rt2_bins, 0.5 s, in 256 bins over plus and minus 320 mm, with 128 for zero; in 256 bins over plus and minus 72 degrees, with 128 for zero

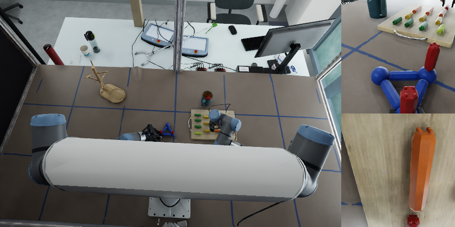R 440 -419 43, 1 -56 -83, 100 1 1, 35. L 400 89 19, 39 -67 -63, -86 -50 0, 34. Camera -144 5 1489, 44 1 -90, 4 -100 1

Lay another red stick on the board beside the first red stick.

0 119 179 133 173 113 104 151 128 128 128 128 128 128 254
